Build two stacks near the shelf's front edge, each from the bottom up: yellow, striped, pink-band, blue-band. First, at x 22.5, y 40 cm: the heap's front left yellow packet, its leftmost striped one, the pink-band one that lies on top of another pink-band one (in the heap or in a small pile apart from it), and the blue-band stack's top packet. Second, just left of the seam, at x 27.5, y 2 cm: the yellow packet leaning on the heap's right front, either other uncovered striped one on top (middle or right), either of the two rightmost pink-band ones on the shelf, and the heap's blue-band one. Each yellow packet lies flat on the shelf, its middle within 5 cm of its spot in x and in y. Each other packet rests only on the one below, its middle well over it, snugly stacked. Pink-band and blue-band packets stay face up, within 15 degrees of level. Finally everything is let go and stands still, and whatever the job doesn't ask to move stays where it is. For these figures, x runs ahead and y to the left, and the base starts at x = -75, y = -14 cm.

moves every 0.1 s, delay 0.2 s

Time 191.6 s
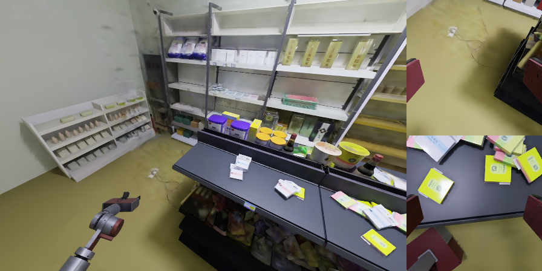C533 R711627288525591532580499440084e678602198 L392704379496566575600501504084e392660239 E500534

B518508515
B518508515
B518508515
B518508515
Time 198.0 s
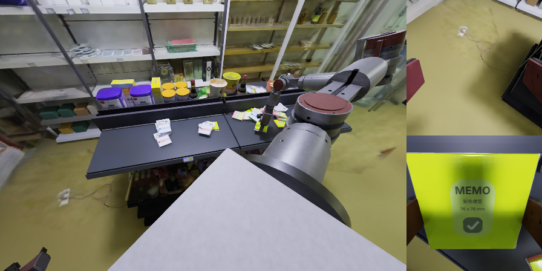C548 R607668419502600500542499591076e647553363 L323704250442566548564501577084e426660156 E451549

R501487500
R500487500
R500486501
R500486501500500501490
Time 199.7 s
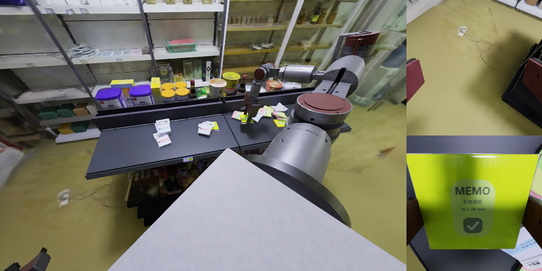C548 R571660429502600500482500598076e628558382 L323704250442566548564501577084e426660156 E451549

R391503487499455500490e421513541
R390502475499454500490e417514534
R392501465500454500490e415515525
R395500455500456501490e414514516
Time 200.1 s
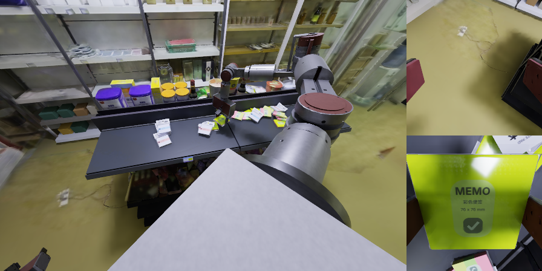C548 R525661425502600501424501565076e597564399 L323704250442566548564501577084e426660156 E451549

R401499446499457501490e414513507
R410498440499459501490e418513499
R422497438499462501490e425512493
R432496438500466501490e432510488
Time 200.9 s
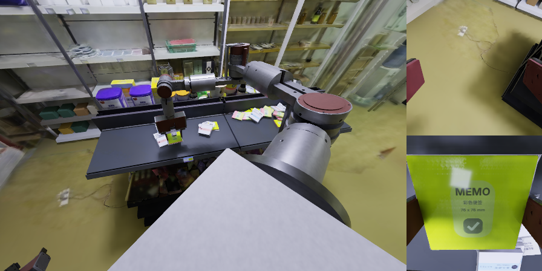C548 R458659381499600500408499461076e539573400 L323704250442566548564501577084e426660156 E451549

R494499493500497500490e493501497
R499500498
hold
hold
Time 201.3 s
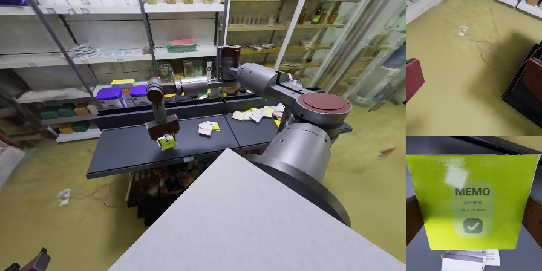C548 R454659375498600500411499454076e532574398 L323704250442566548564501577084e426660156 E451549

hold
R500506501
R500512501
R500514500
R500514500499499500490
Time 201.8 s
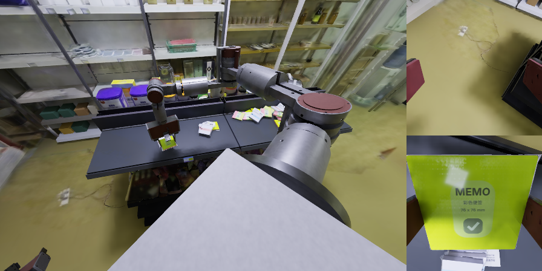C548 R454661375498600500411498454076e532575398 L323704250442566548564501577084e426660156 E451549

R501514500
R501514500
R500509500
R500509500
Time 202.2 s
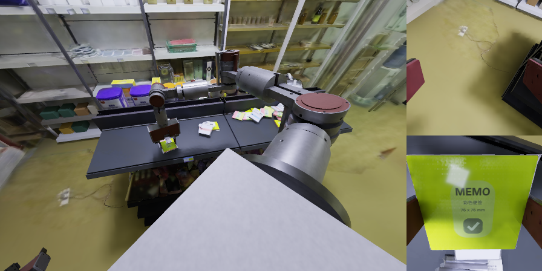C548 R454667375498600499411498454076e532578397 L323704250442566548564501577084e426660156 E451549

R500512500
R500514500
R500514500499500500490
R501514501
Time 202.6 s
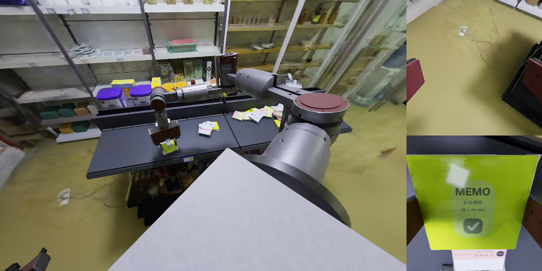C548 R454672376498600499411498454076e532581397 L323704250442566548564501577084e426660156 E451549

R501514501
R500509500
R500506499
R500507500
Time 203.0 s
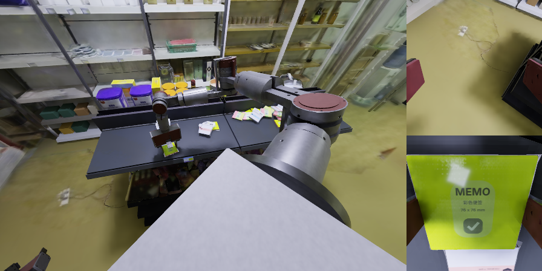C548 R454677376498600498411497454076e532584396 L323704250442566548564501577084e426660156 E451549

R500504500500500501514
R500501500500500501509
hold
hold
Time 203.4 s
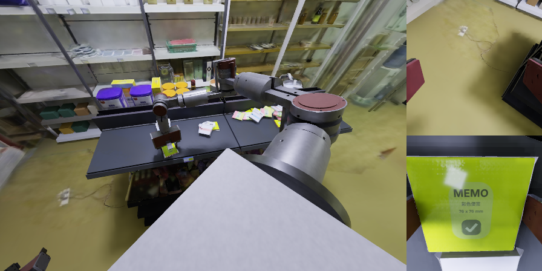C548 R453678375497600498412496453084e532585396 L323704250442566548564501577084e426660156 E451549

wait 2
R500494500
R500488500
R500486499
R500486500
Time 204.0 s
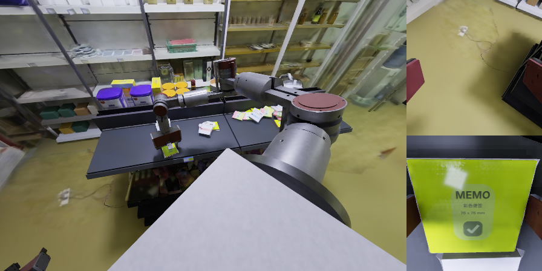C548 R454677375498600498412497453084e533584396 L323704250442566548564501577084e426660156 E451549

R500486501
R500486500
R500491500
R500491500
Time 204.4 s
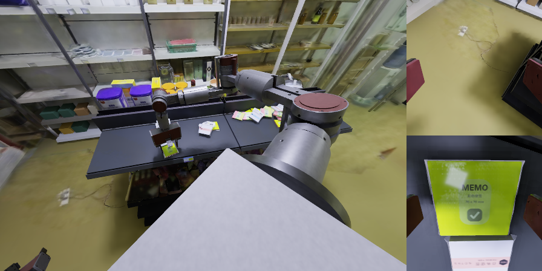C548 R454671375498600498412497453084e533581397 L323704250442566548564501577084e426660156 E451549

R500487500
R500485501
R500486501
R500486500
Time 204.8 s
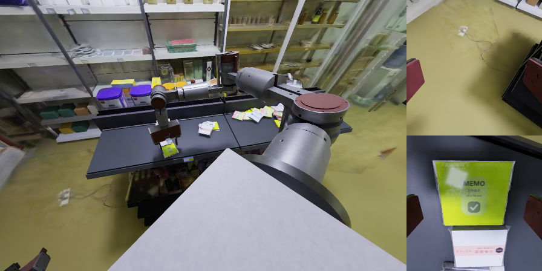C548 R454667375498600498412497453084e533578397 L323704250442566548564501577084e426660156 E451549

R500486500
R500491500
R500497500
hold
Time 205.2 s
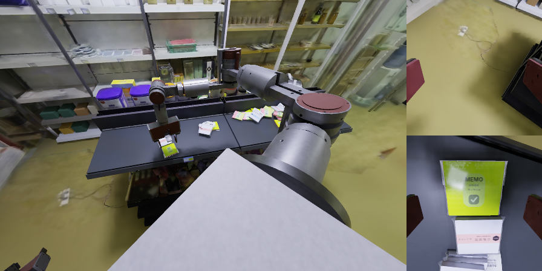C548 R454661375497600498412497453084e534576398 L323704250442566548564501577084e426660156 E451549

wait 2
R505500509500502499500e504498502
R518501535503507499500e519492508
R539502567507513498500e539484514
R562500591509519497500e557478516
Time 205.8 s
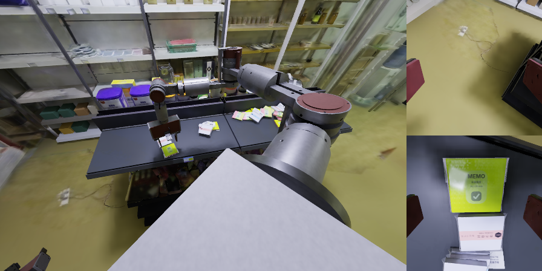C548 R457661381498600500410498457084e540573400 L323704250442566548564501577084e426660156 E451549

R585497605510524497500e573474515
R606495609510528498500e584473509
R623493601510530498500e591475500
R633493584509530498500e590479491
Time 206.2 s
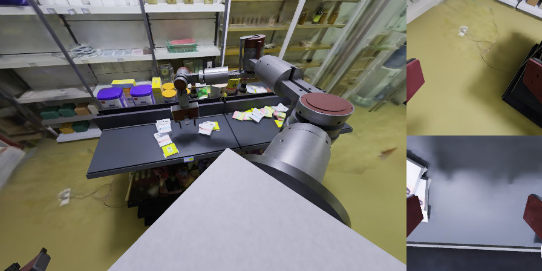C548 R492661424505599514401506490084e566564404 L323704250442566548564501577084e426660156 E451549

R636496564507529498500e587483482
R629499543505526499500e578489477
R611501525504522500500e565494475
R584503512503517500500e548497478
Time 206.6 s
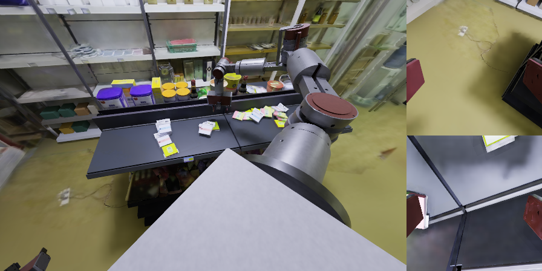C548 R549659453515597521406508533084e599556399 L323704250442566548564501577084e426660156 E451549

R550503504501510500500e527499486
R519501501500504500500e510500495
R503500501
R499500500
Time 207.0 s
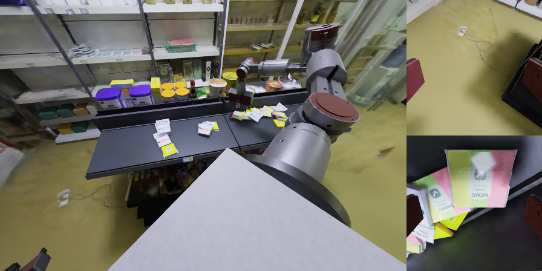C548 R573660456519596520413507549084e615555392 L323704250442566548564501577084e426660156 E451549

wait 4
R498513501501499500500e496502502
R495536500502499501500e490507506
R496540497e489508507
R499520497e494504503
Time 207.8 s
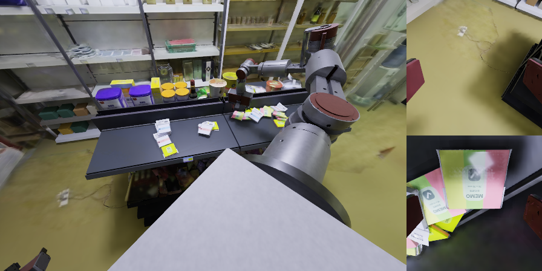C548 R571666456517596522413505548084e614556393 L323704250442566548564501577084e426660156 E451549

R499505499
hold
hold
hold
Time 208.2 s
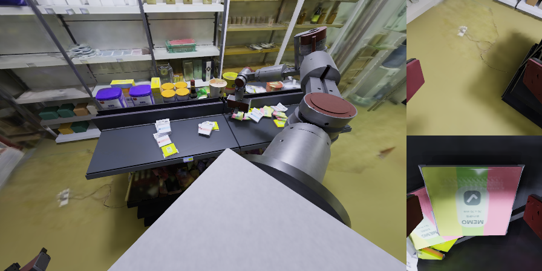C548 R572672455518596522412506548084e612557394 L323704250442566548564501577084e426660156 E451549

R501502500
R502505500
R501506501
R501506501
R500506500
R501506500
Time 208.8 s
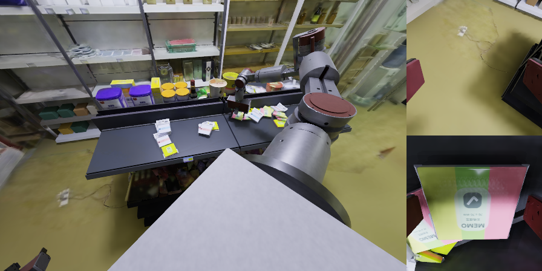C548 R572674456518596522412505548084e611558395 L323704250442566548564501577084e426660156 E451549

R500504501500499500483
R499501500500499500483
R500500500500500500492
R500500500500500500492
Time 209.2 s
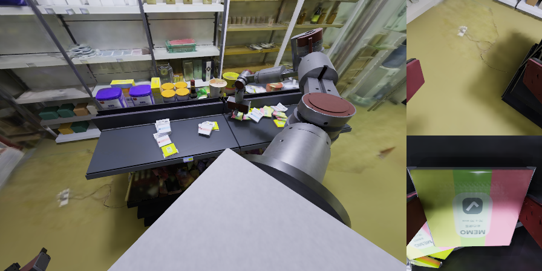C548 R572675456518596523412505548076e611558395 L323704250442566548564501577084e426660156 E451549

R500500500500500500492
R499494500
R499488499
R499486499
R499490500
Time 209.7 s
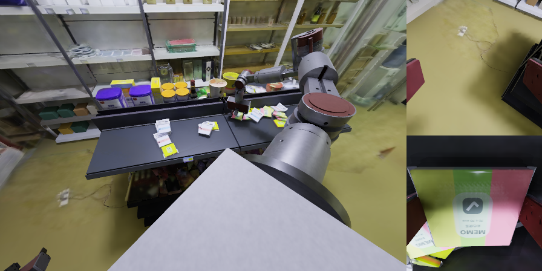C548 R572674455518596522412505548076e611558395 L323704250442566548564501577084e426660156 E451549

R500491498499500502490
R501489495497500504490
R502487494496500505490
R501488494496500504490
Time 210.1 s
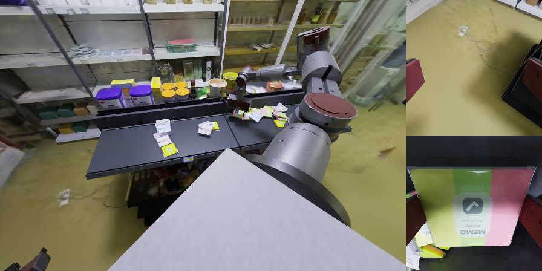C548 R572669454515597520412504547076e615557393 L323704250442566548564501577084e426660156 E451549

R501488495497500504490
R501488495497500505490
R502488494496501505490
R502488494496501504490
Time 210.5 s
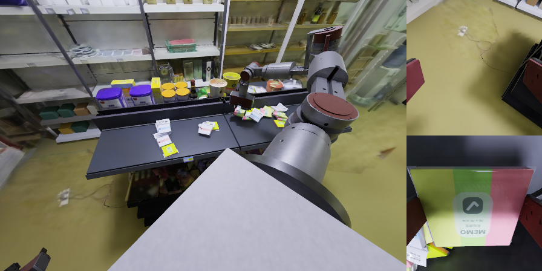C548 R572664452508599515411501546076e620556390 L323704250442566548564501577084e426660156 E451549

R501494497
hold
hold
hold
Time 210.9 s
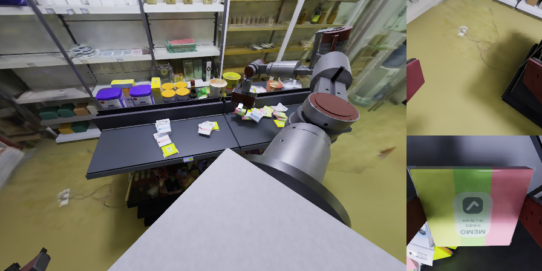C548 R573661450505599511412499547076e622556388 L323704250442566548564501577084e426660156 E451549

R493499500500498500490e496500502
R473498499500494499490e485500510
R448497496501489498490e469500519
R423497488501484498490e454500525
R404498479500480498490e440503528
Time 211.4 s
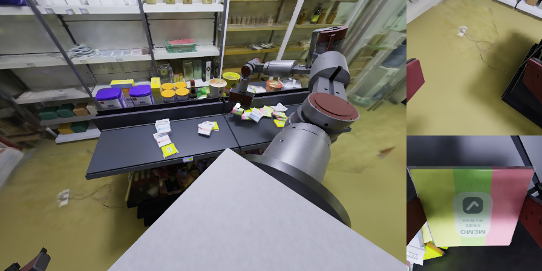C548 R561660450505599512408499540076e614556392 L323704250442566548564501577084e426660156 E451549

R392500466500477498490e429506527
R385501451500475498490e420510522
R383503435500474499490e414513516
R388505421500474500490e413516508
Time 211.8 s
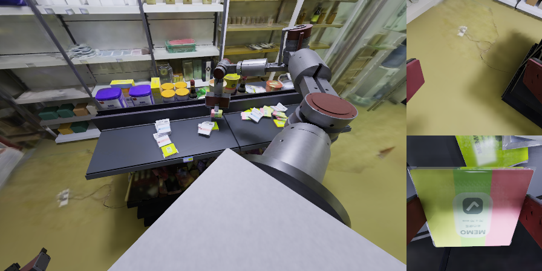C548 R516659436503599514400502508076e587559402 L323704250442566548564501577084e426660155 E451549

R399504412499474501490e416518499
R412503409498476502490e422519492
R428501412498480502490e432518487
R445500421498483502490e444516485
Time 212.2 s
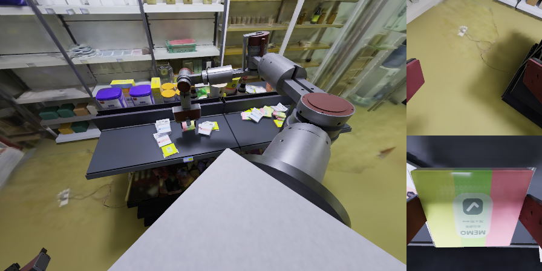C548 R472661401497599513404501471076e554565403 L323704250442566548564501577084e426660155 E451549

R462499439498487502490e460512487
R480499464499493501490e477507491
R493500487e492503497
R498500498
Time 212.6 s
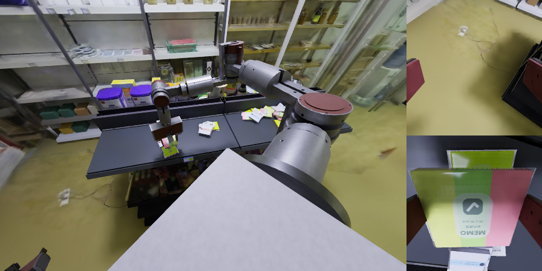C548 R455660375492599509412498453076e535571399 L323704250442566548564501577084e426660156 E451549

R500500500
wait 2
R500506500
R501512500
R501514499
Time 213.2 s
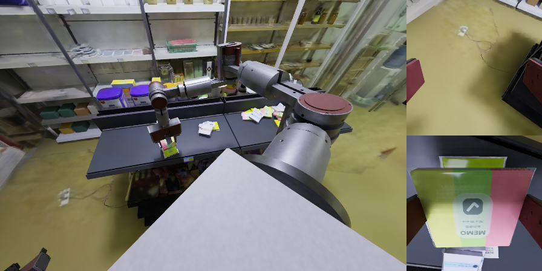C548 R454661375492599510412498453076e534572398 L323704250442566548564501577084e426660156 E451549

R500514499500500501490
R500510500
R500510500
R500513500
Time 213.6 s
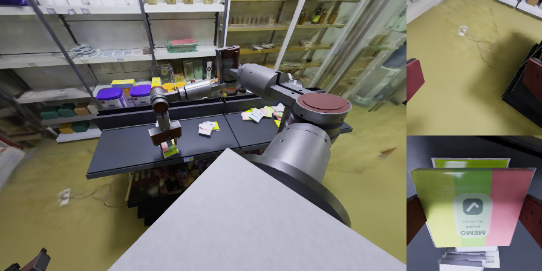C548 R454666374491599510412497453076e534575398 L323704250442566548564501577084e426660156 E451549

R501514500
R501514500
R501510500499500501490
R500507500
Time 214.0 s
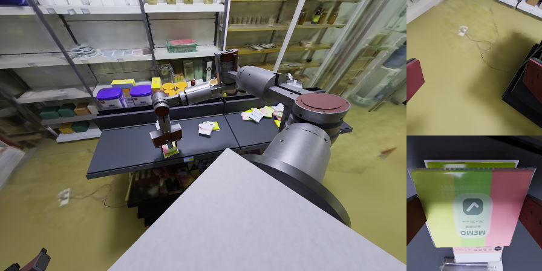C548 R454672374491599510412497454076e534578398 L323704250442566548564501577084e426660156 E451549

R500507500
R500504500500500500514
R500501500500500500509
hold
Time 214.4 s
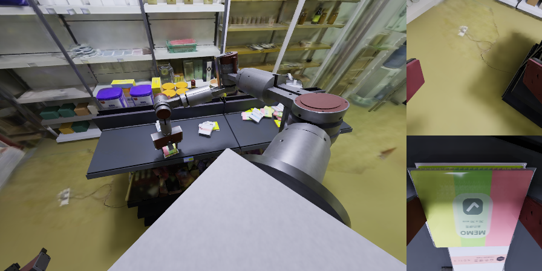C548 R454674374490599509412495454080e534579398 L323704250442566548564501577084e426660156 E451549

hold
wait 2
R501494500
R500488500
R500486500
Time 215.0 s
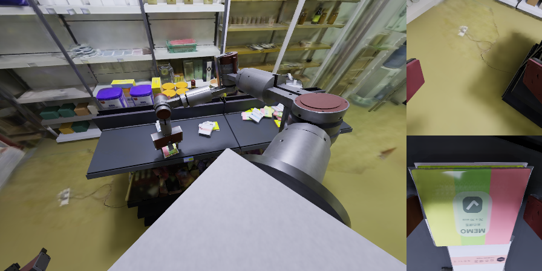C548 R454674374490599509412496453084e534579398 L323704250442566548564501577084e426660156 E451549

R500486500
R500486500
R500486501
R501486501
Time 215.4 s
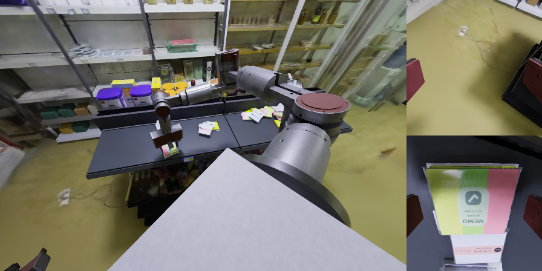C548 R455669374491599509412496453084e534576398 L323704250442566548564501577084e426660156 E451549

R501486500
R500486500
R500486500
R500492500
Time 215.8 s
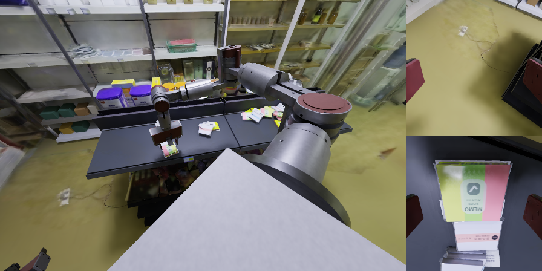C548 R455663374491599509412496453084e535573399 L323704250442566548564501577084e426660156 E451549

R500498500
hold
hold
R511501512500504499500e508494503
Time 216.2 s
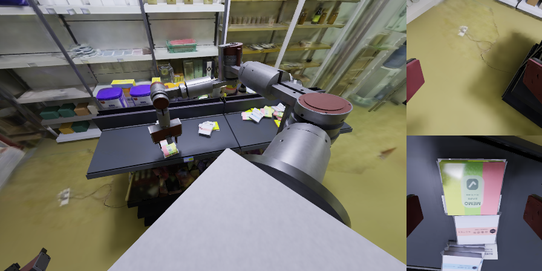C548 R455661374491599509412496453084e538570400 L323704250442566548564501577084e426660155 E451549

R539503542499514496500e534480512
R573504571497526495500e564466517
R596502580495535497500e586460515
R603499573494538499500e592463506
R589497554494534501500e581473497
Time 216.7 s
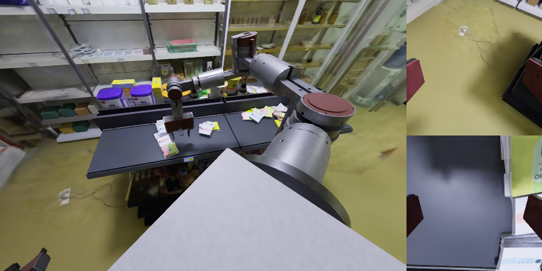C548 R483662399499600506401500486084e557561403 L323704250442566548564501577084e426660156 E451549

R558498531496523501500e552485495
R523500511498509500500e520495497
R503500502
hold
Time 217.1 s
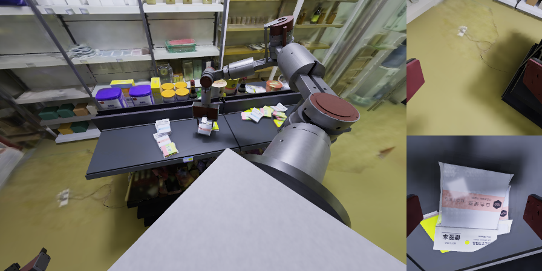C548 R510662414500600500402500521084e581552404 L323704250442566548564501577084e426660156 E451549

hold
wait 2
R500508503501504496500e485502502
R499523507504513487500e456508505
R497525505505513485500e449511504
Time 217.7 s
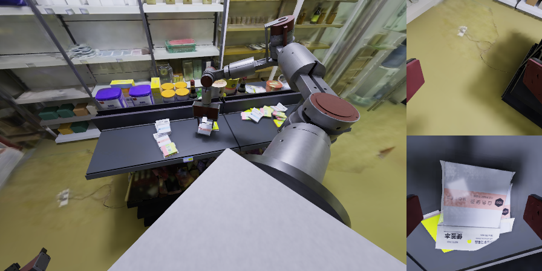C548 R509663414501600500403501524084e578552404 L323704250442566548564501577084e426660155 E451549

R496513501502504493500e474506501
R498503499
hold
hold
